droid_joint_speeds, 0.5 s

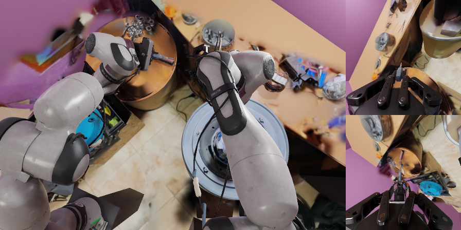R joints -3 40 26 -85 40 137 55, 725 68 464, 13 72 -68, -90 -20 -38, 48. L joints -10 40 13 -97 -65 150 142, 766 255 337, 45 -34 -83, -89 -7 -45, 23. Camera 356 -89 1283, 18 16 -97, 37 -92 -9

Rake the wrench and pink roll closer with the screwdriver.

[0.00, 0.00, 0.00, 0.00, 0.00, 0.00, 0.00, 0.46, -0.24, 0.94, 0.42, 0.96, 0.62, 0.16, -0.82, 1.00]
